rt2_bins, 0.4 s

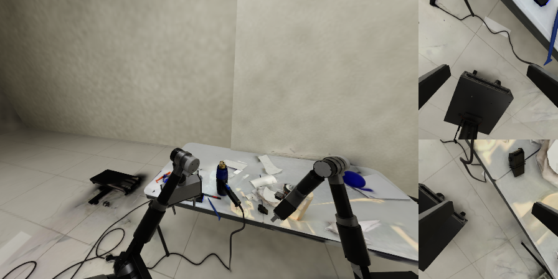R 538 -268 145, 22 18 -96, 65 -76 0, 82. L 559 137 146, 8 4 -100, 42 -91 0, 82. Base. Camera 130 0 696, 90 4 -44, 3 -100 -3

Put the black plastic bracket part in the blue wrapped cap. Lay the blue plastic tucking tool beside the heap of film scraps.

0 128 128 128 128 128 128 1 128 128 128 128 128 128 0 144 127 128
